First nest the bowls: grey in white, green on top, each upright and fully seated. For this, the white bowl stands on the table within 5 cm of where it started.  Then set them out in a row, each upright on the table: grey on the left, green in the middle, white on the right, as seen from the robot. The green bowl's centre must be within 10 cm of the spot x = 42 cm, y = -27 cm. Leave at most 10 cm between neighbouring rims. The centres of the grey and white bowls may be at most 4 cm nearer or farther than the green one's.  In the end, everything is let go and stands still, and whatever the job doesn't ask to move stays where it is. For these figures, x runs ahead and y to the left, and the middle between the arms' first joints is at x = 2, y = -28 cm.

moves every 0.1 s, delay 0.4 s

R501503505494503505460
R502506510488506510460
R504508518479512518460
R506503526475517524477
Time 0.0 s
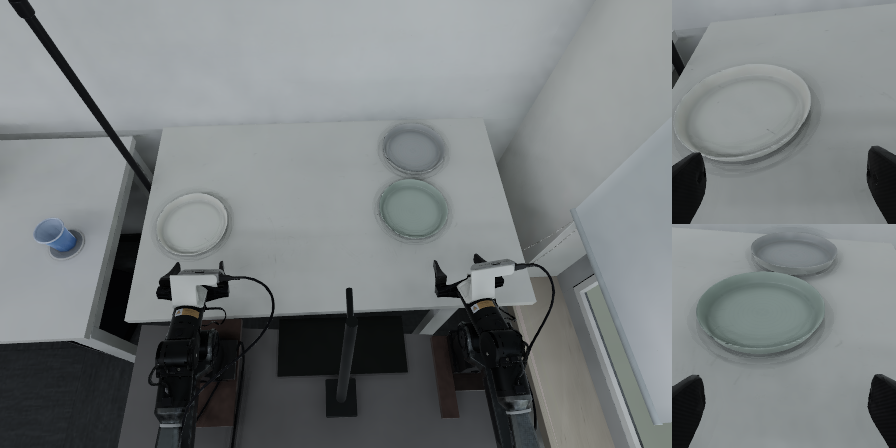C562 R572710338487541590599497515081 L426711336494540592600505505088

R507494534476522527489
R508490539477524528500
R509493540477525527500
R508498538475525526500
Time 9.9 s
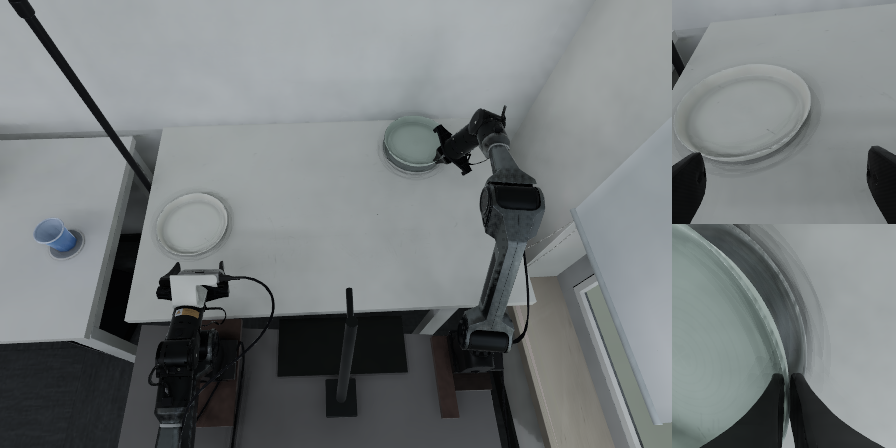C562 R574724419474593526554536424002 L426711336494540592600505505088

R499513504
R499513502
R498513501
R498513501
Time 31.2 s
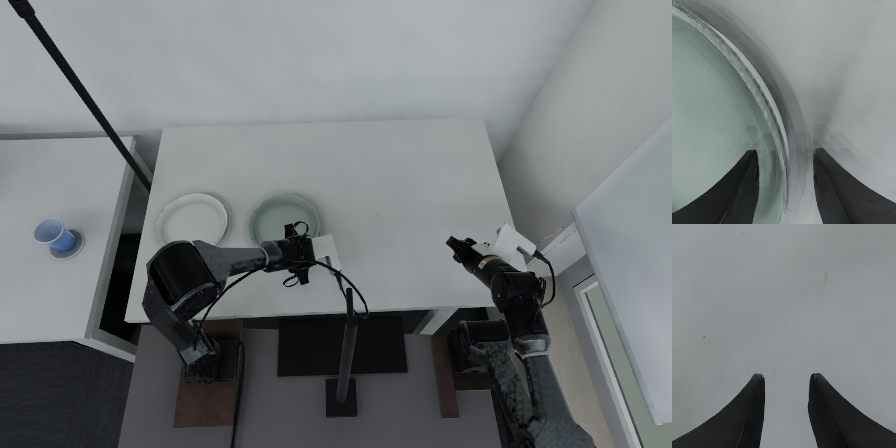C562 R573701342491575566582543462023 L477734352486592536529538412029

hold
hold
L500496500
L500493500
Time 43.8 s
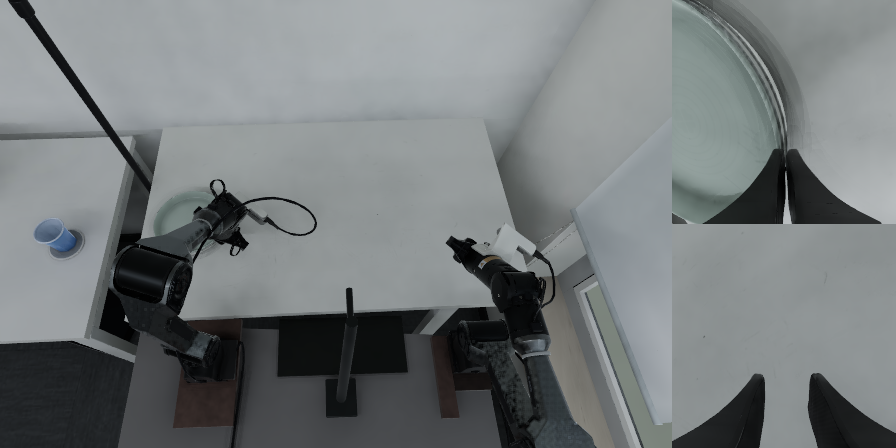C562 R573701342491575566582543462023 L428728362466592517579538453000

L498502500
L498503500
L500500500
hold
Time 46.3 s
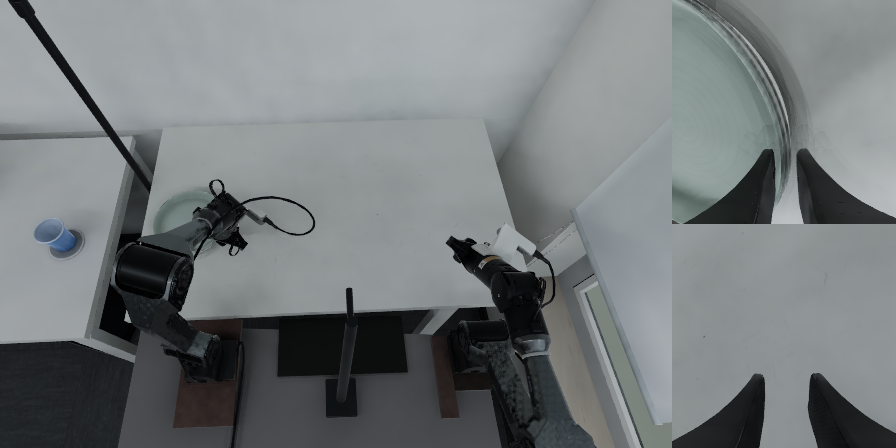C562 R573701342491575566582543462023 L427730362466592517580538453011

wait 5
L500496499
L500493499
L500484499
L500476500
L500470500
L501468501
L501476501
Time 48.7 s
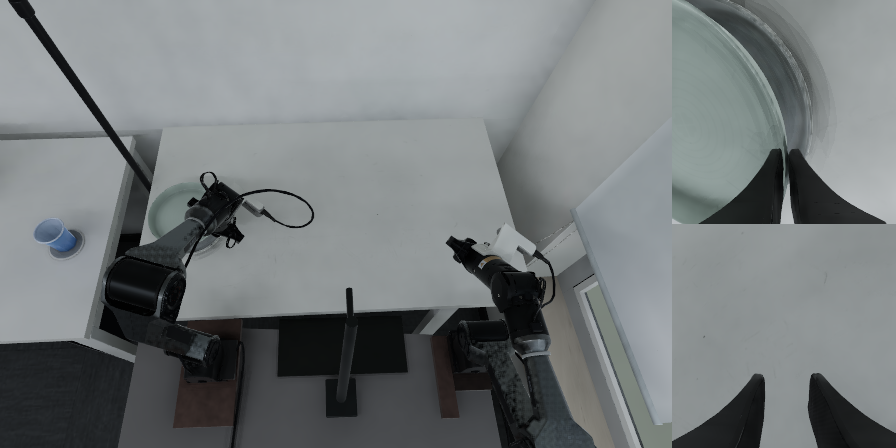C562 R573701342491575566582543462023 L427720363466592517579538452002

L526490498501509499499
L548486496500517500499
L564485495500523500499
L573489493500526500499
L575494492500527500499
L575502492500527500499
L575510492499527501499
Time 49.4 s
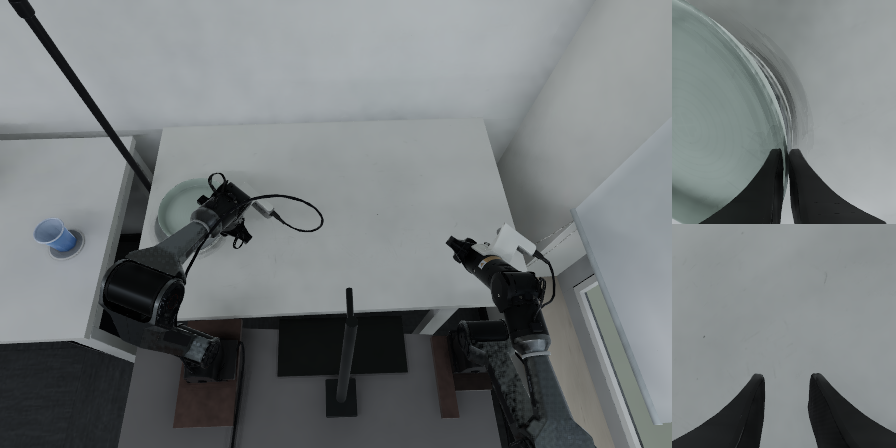C562 R573701342491575566582543462023 L439716362469592523572538442002

L574519492499527501499
L575523493500527501499
L569526495500525500499
L564526497501523500499
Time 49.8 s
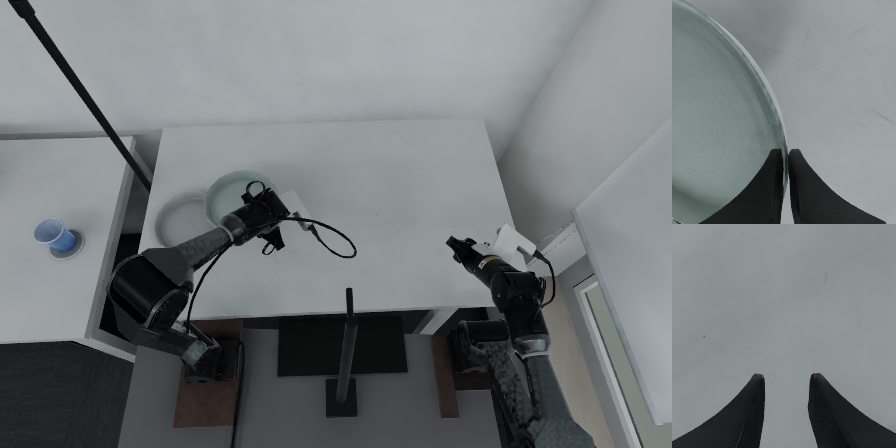C562 R573701342491575566582543462023 L463714361478592531552538423002

L551523498502519500499
L543520499502516499499
L527517500502510499499
L516515501502506499499
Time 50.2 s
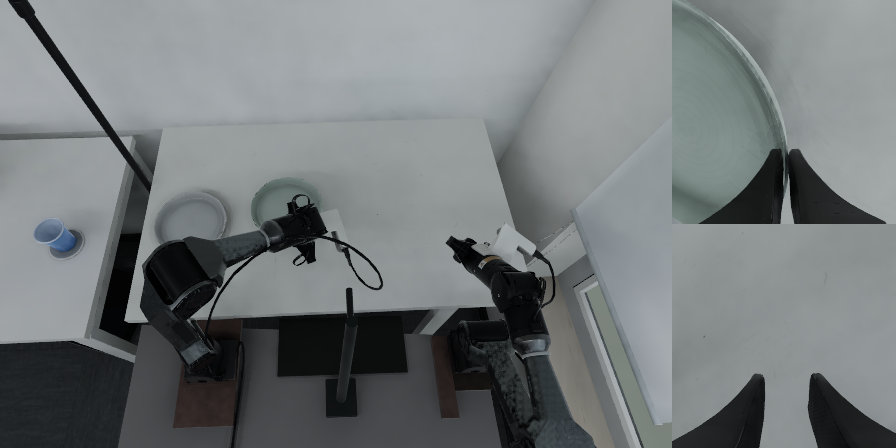C562 R573701342491575566582543462023 L484722358485593533530536412002

L509512502502504498499
L506509501502502498499
L504507500
L502506499
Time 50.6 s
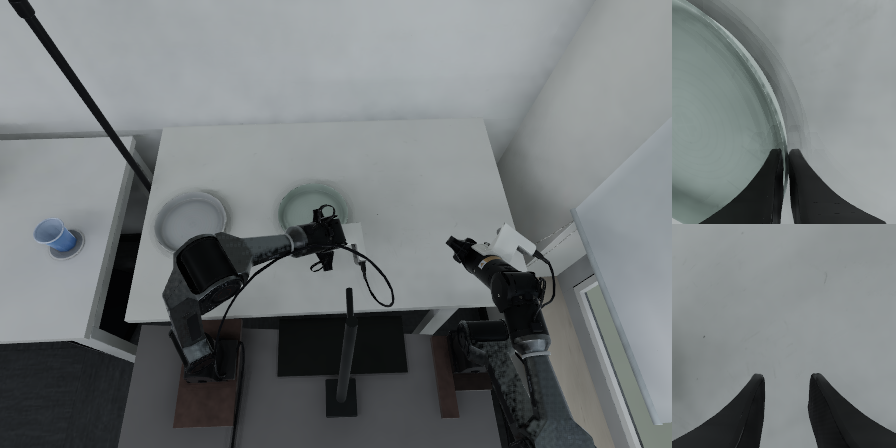C562 R573701342491575566582543462023 L493729358488593535519537409002

L502504498
L502503498
L502503498
L503502498
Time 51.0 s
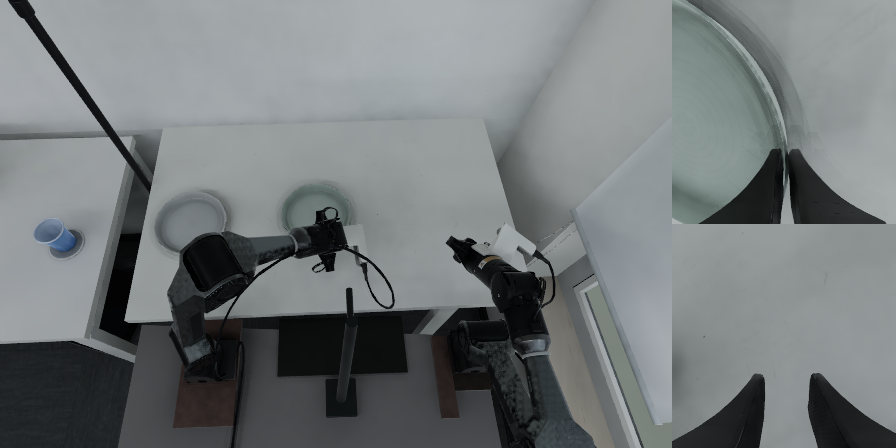C562 R573701342491575566582543462023 L494731359489593536519537409002

L502502498
L502502498
L502501499
hold
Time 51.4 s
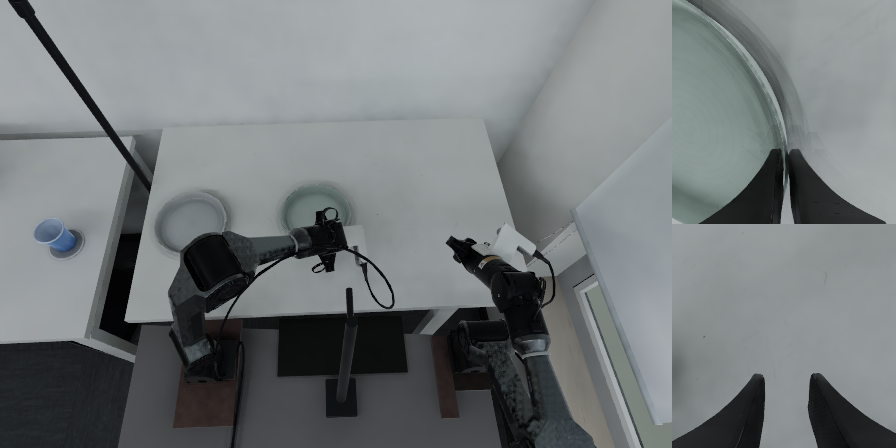C562 R573701342491575566582543462023 L494731359489593536519537409002

hold
hold
hold
L500500500500500500521
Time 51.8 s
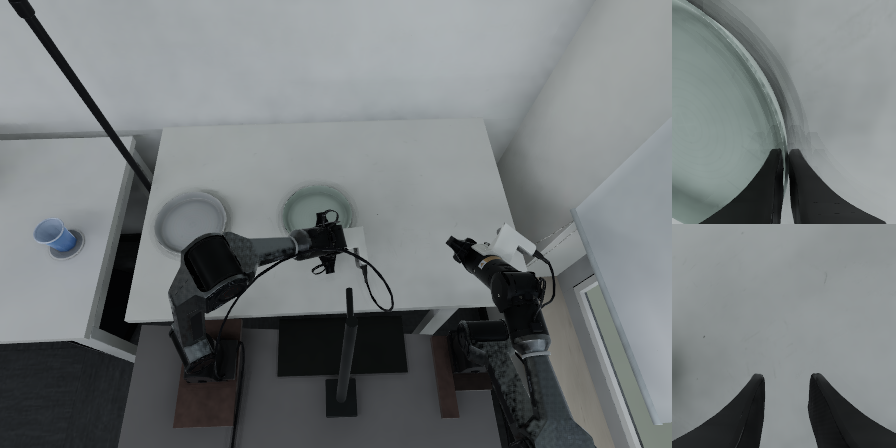C562 R573701342491575566582543462023 L495732358490593537518538409002

L500499500500500500521
L500500500500500500514
hold
hold
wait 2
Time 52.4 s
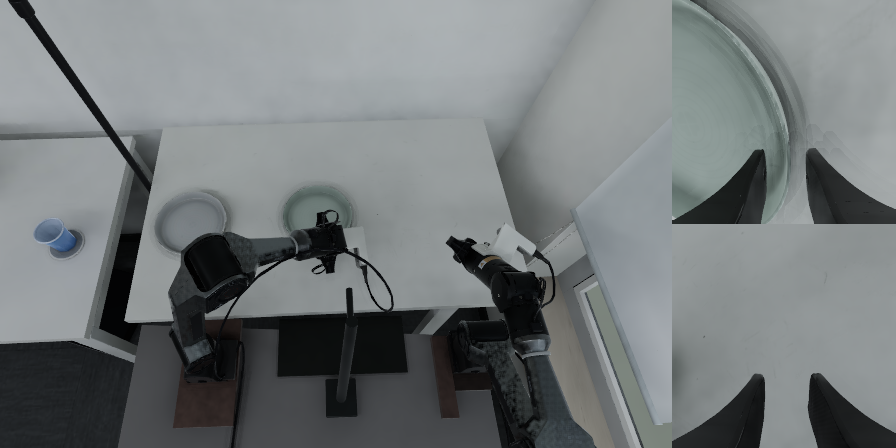C562 R573701342491575566582543462023 L495732359490592537517538409022

L500495498
L500490496
L501481493
L502473491
L480473492499496500500
L459477494499492500500
L437482496499488501500
L423487497498486502500
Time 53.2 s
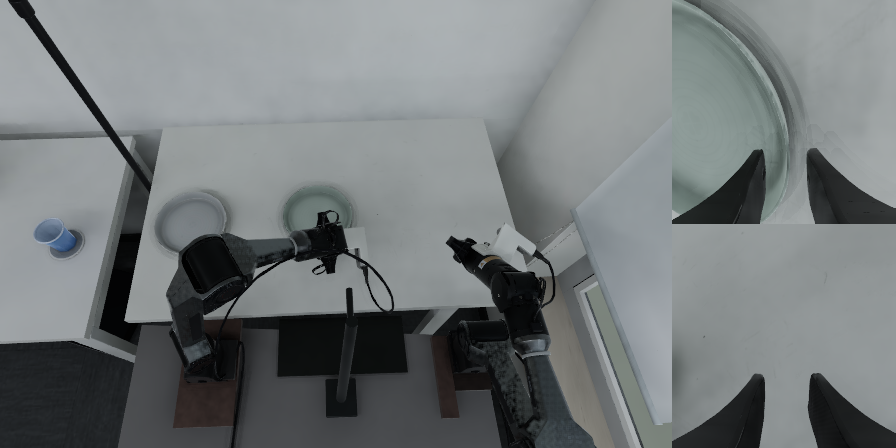C562 R573701342491575566582543462023 L496727357491592538517539409022

L418491496498485502500
L417493495498485502500
L418498495498485502500
L419501495497485502500
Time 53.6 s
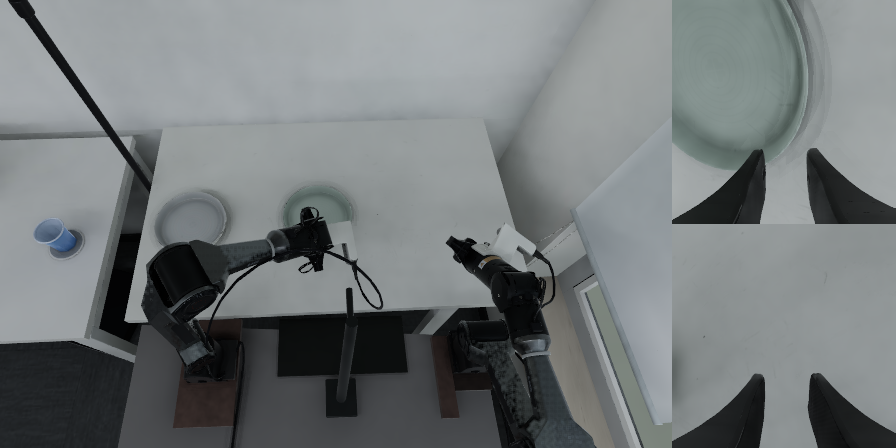C562 R573701342491575566582543462023 L481720356489592538526539412022

L420505495497485501500
L421508495497486501500
L434510496497488500500
L446511497497491500500
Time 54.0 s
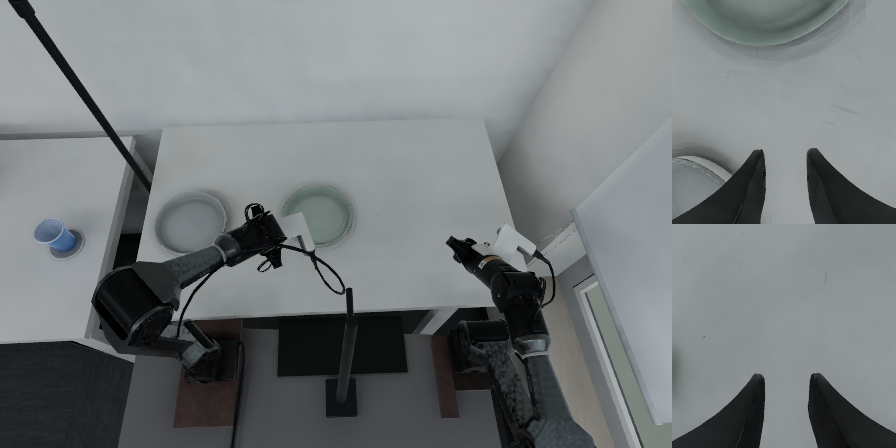C562 R573701342491575566582543462023 L451716354481592535543540419022

L463511498498494500500
L475510499498496499500
L487509499498498499500
L495508500
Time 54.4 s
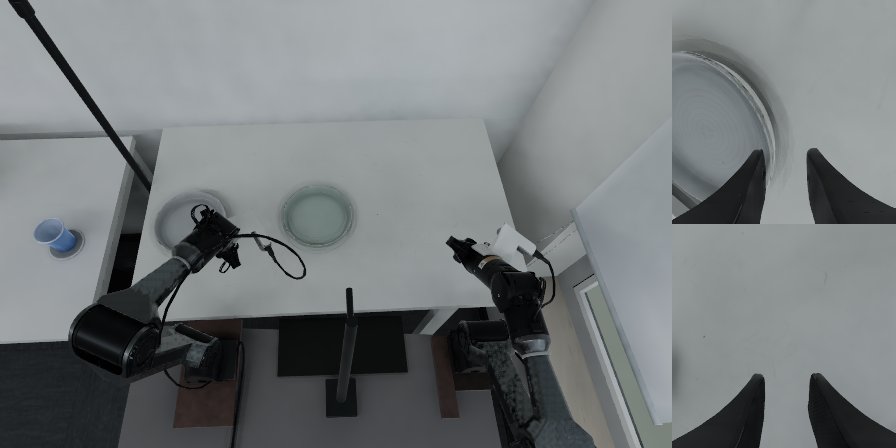C562 R573701342491575566582543462023 L430717353476592531554539425022

L500507500
L501507500
L502507500
L502507500
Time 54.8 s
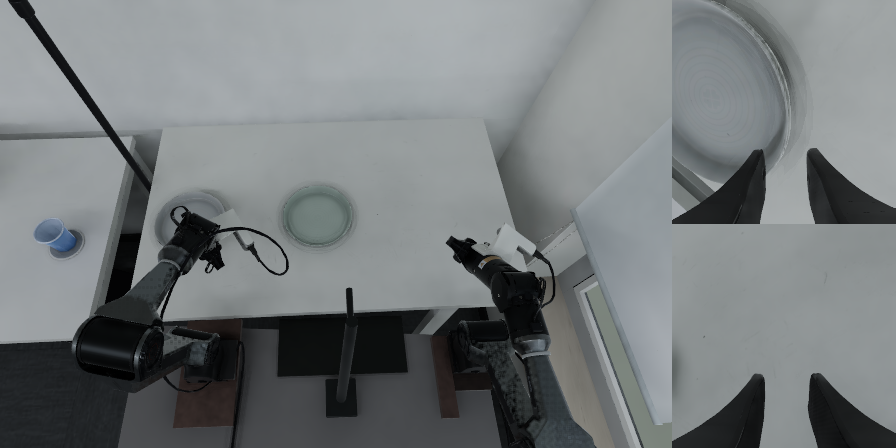C562 R573701342491575566582543462023 L424718352475592530555539427022

L501506500
L500506500
L500505500
L500503500
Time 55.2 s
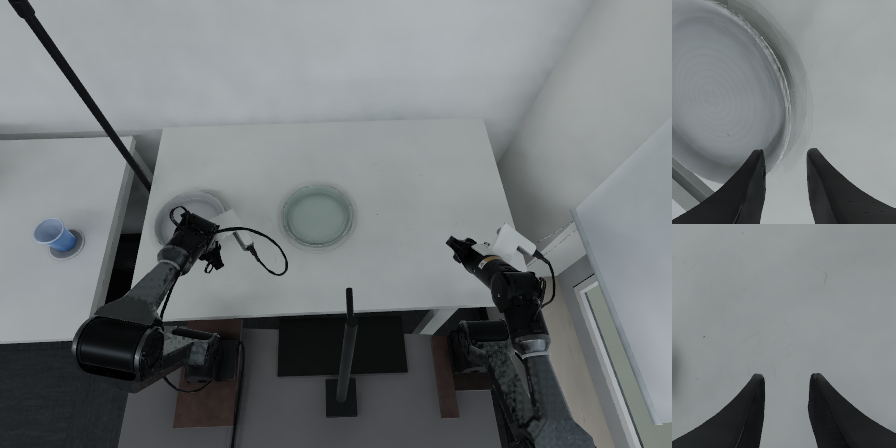C562 R573701342491575566582543462023 L424718352476592530556539427022

hold
hold
hold
hold
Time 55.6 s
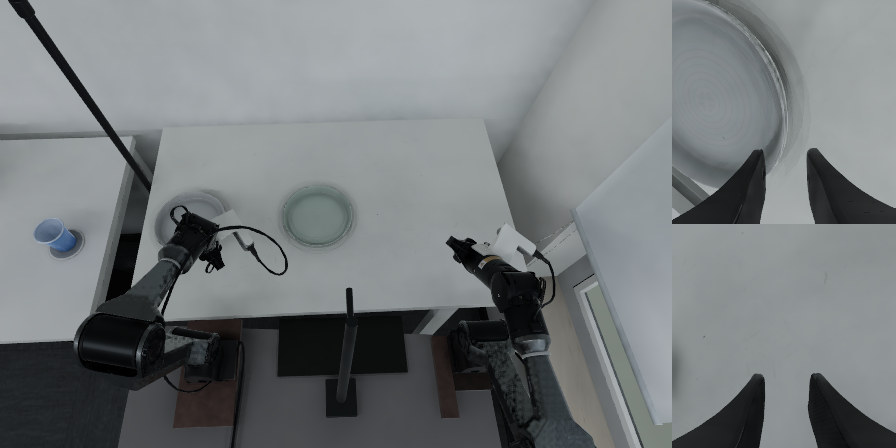C562 R573701342491575566582543462023 L424719352476593529556538426022

L498509504500500500507
L497518508500500500507
L495528511
L493532513
L492527513
L493522512
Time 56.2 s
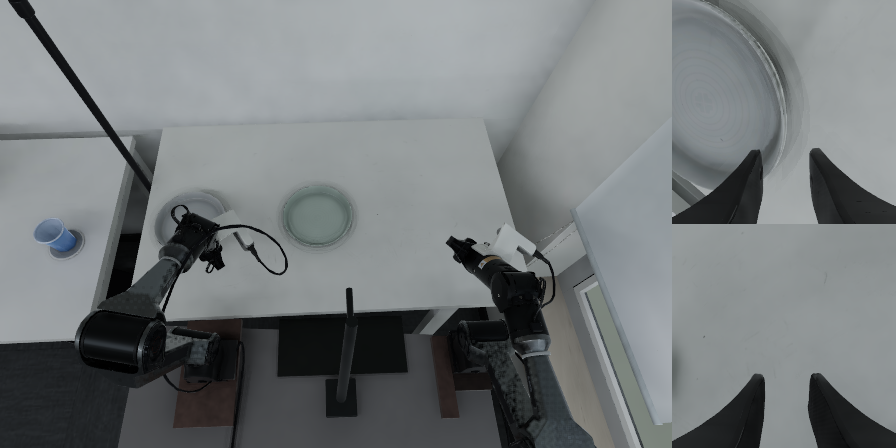C562 R573701342491575566582543462023 L424723353477593528557537426028

L495514509
L496509506
L498503503
L498500501
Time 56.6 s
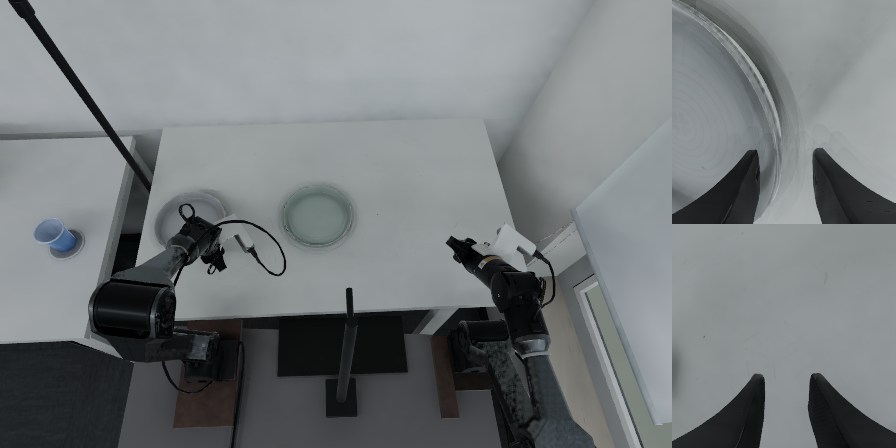C562 R573701342491575566582543462023 L422732356476593528556536426028

hold
hold
hold
L499498500
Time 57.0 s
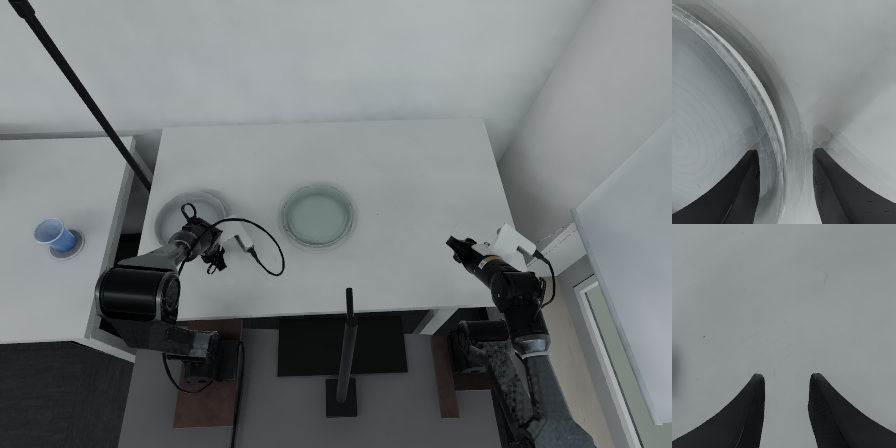C562 R573701342491575566582543462023 L421734357477593528556537426028

hold
hold
L500499500501500500472
L500499500501500500472
L500498501501500500486
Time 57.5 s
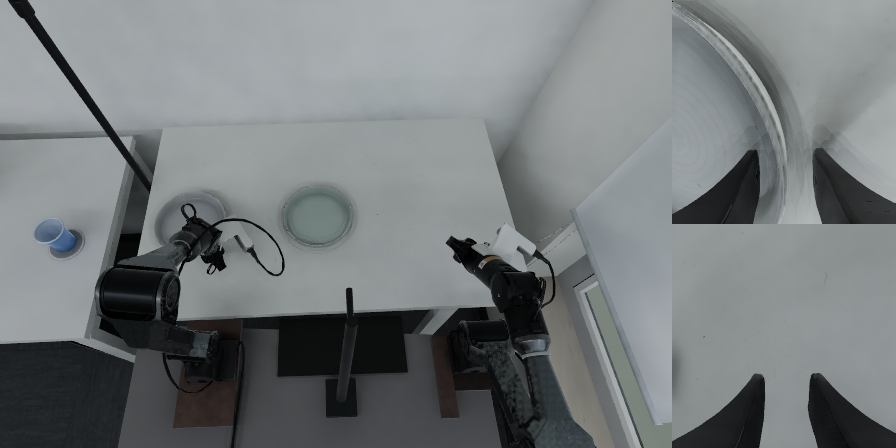C562 R573701342491575566582543462023 L421734357476593528556537426028

hold
hold
hold
L500495500
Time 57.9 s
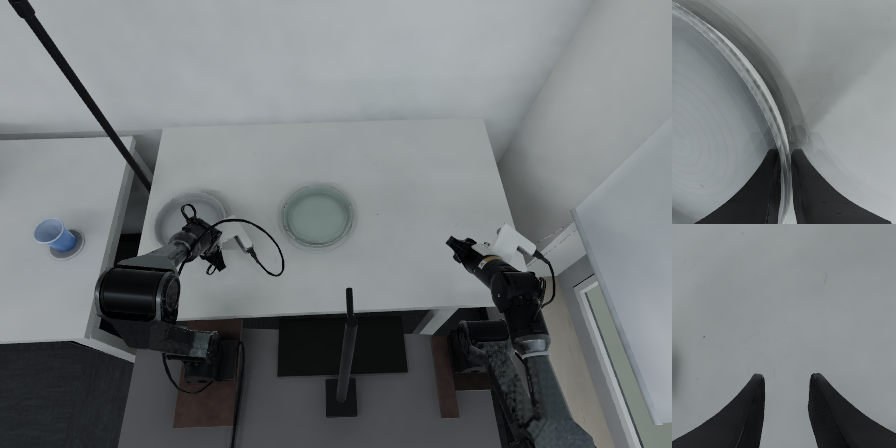C562 R573701342491575566582543462023 L421734357476593529556537426005

L500490500
L500482500
L500474501
L500469504
L500467507
L500475508
L501484508
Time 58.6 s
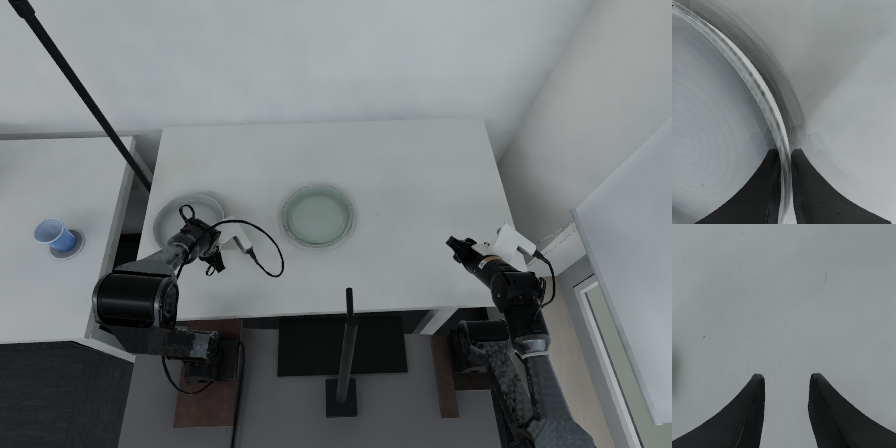C562 R573701342491575566582543462023 L421732355476593527557536426005

L501491508
L501492508
L501492509
L501492509
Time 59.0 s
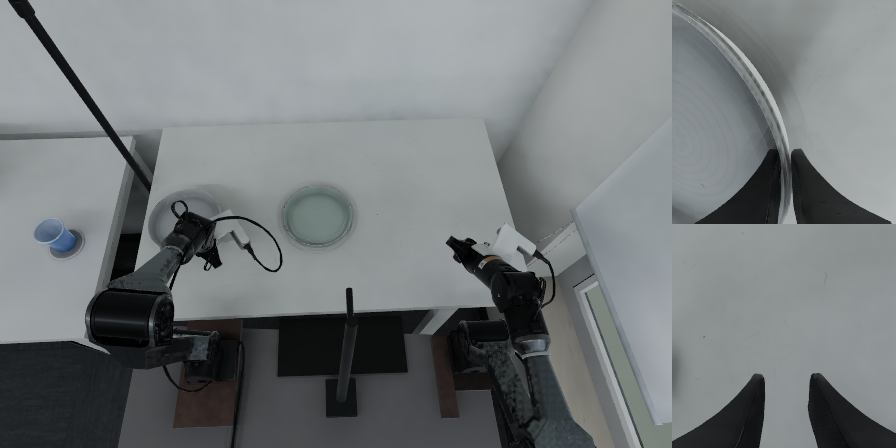C562 R573701342491575566582543462023 L421726355476593527557536426005

L501493507
L500495505
L500498502
hold
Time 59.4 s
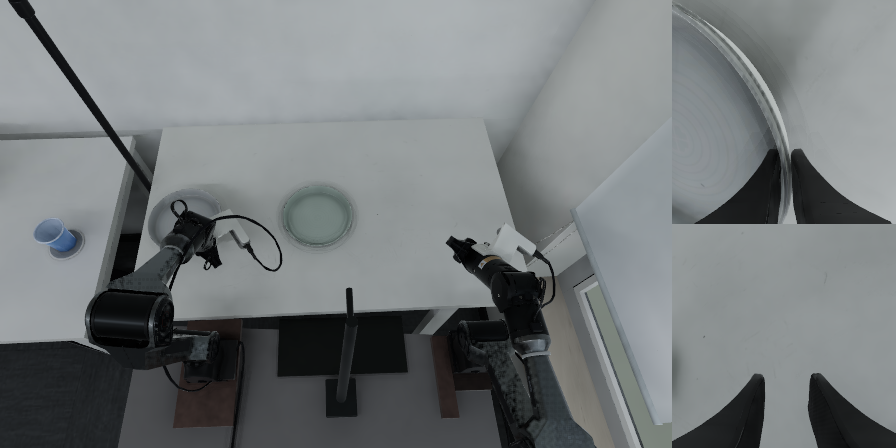C562 R573701342491575566582543462023 L421725356476593527557536426005

hold
hold
L513497501500503500496
L527494501500508500496
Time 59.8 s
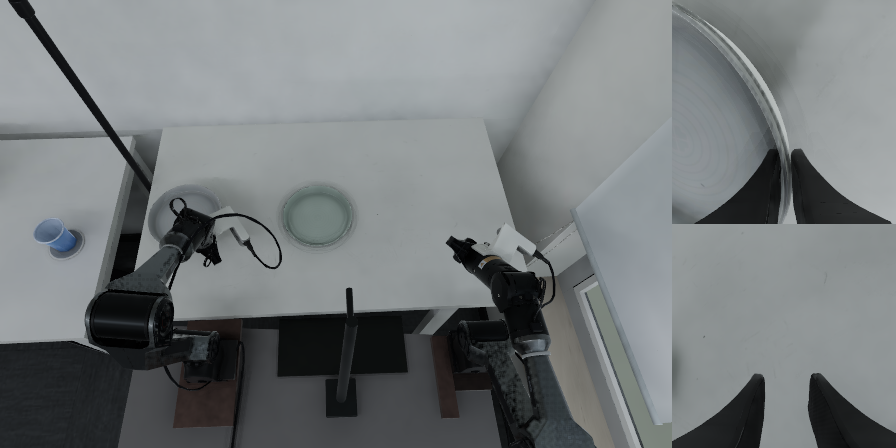C562 R573701342491575566582543462023 L421724357476593529556537426005

L548488502500514500496
L562484504501520500496
L570482504501522500496
L572482503500523500496
L572484502500523501496
L572487501499523502496
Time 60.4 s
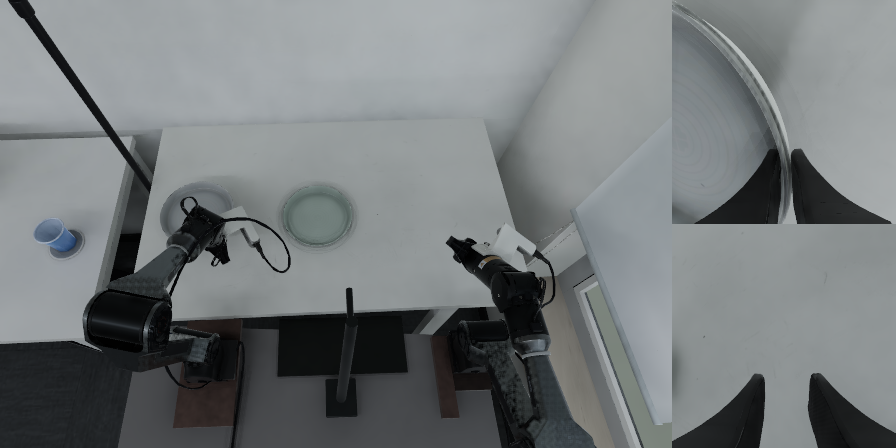C562 R573701342491575566582543462023 L433721358480593531546537419005

L572490501499523502496
L573491501499524502496
L573493501499524502496
L574495501499525502496
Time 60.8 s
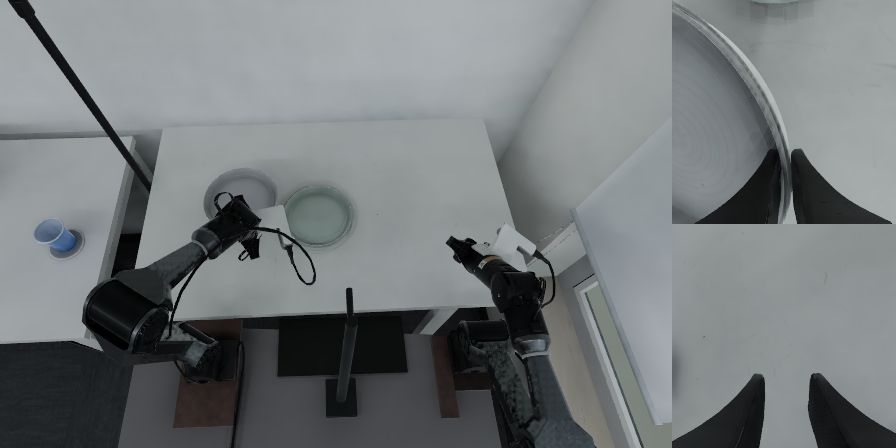C562 R573701342491575566582543462023 L457714361490592537523539411005

L574498501499525501496
L574500501500525501496
L574503500500526500496
L575505500501526500496
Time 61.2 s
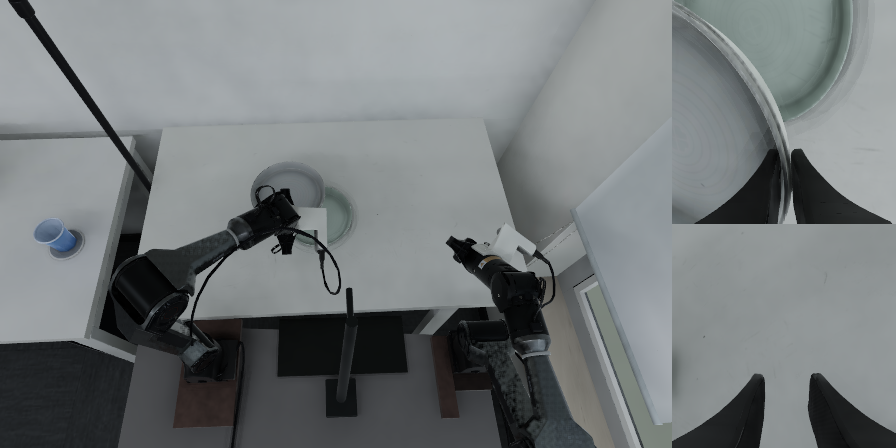C562 R573701342491575566582543462023 L481711363499593537499537407005

L574511500501525499496
L574514500501525499496
L567517500501522498496
L560518500502520497496
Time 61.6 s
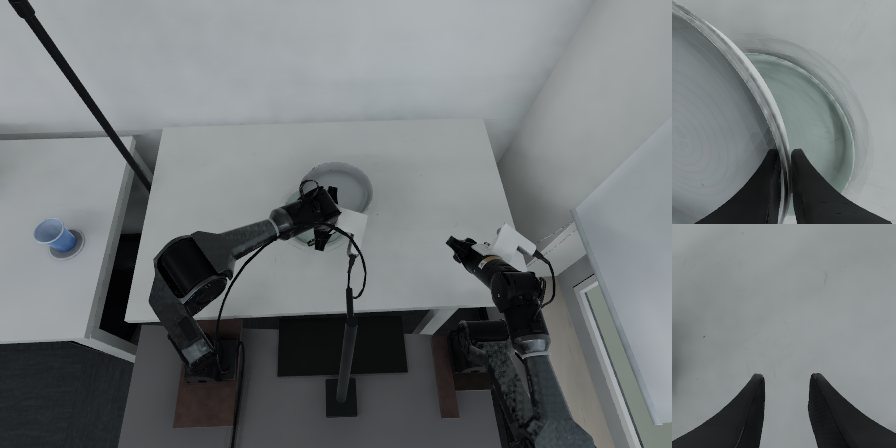C562 R573701342491575566582543462023 L504714365507594535473535410005

L547515499502515495496
L539511499503512494496
L527504500503507493496
L519499499503504493496
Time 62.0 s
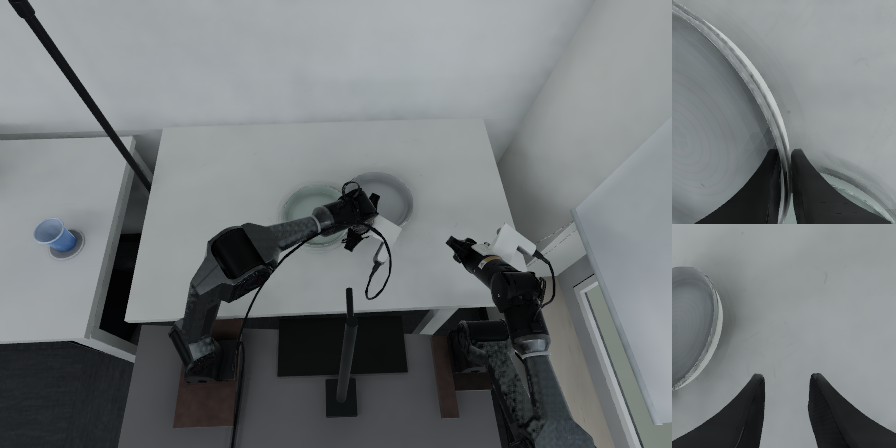C562 R573701342491575566582543462023 L524726366512595529450531419005

L511498497502502495496
L507498495501502496496
L505497494501502497496
L504497494
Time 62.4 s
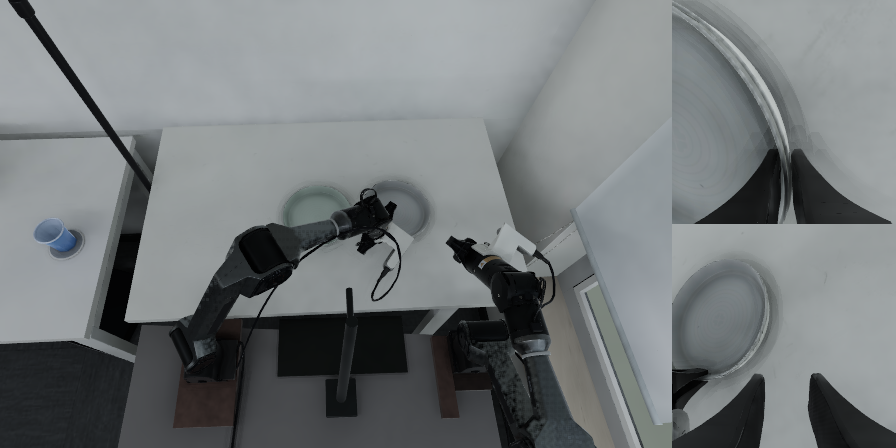C562 R573701342491575566582543462023 L532733367516594530444534424005

L503497494
L503496493
L502496493
L502496493
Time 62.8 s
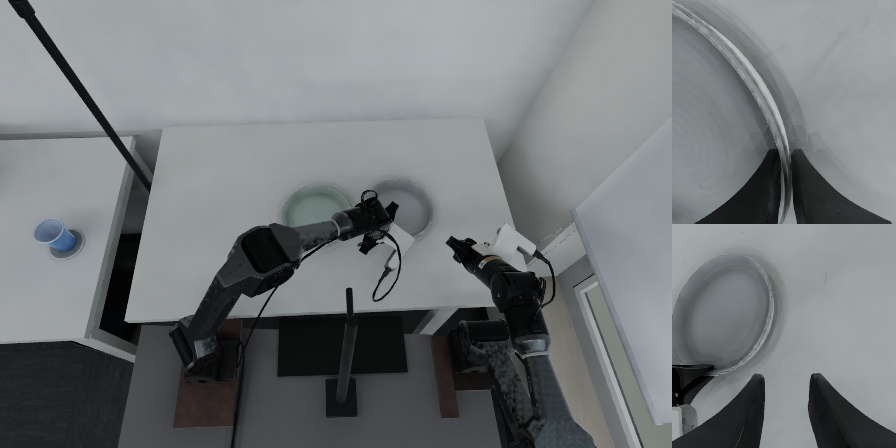C562 R573701342491575566582543462023 L533734368518593530444535425005

L502496493
L501495493
L501495494
L501495495
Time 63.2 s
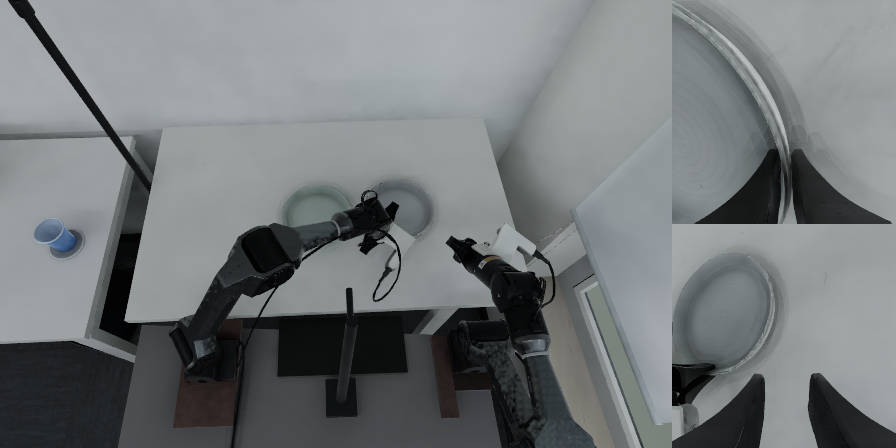C562 R573701342491575566582543462023 L534734368519593531445536425005

L501496498
L500496500
L500496501
L500496501
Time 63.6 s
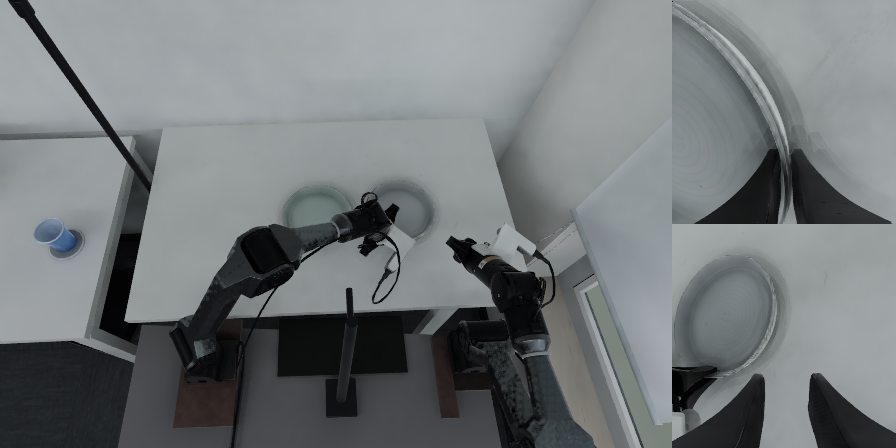C562 R573701342491575566582543462023 L534734366519593530444536426005

L500497501
L500497501
L500497502
L501498502
